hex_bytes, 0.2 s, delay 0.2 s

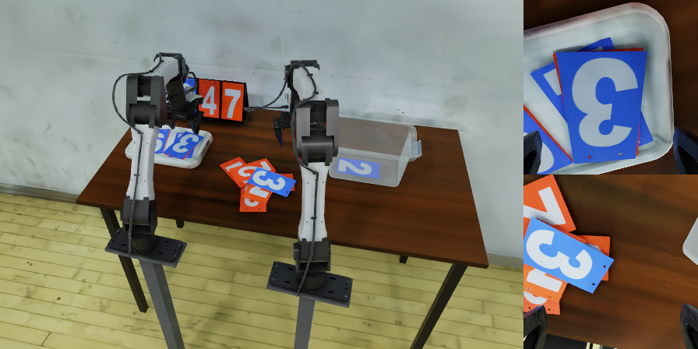R 102 782 996, -1 100 7, 100 0 10, 96. L -269 862 1175, 7 100 -3, 89 -8 -44, 96. Camera 943, 0 68 74, 100 0 0

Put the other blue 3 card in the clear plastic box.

80E7768A080B7D563902F80080080080080080003C
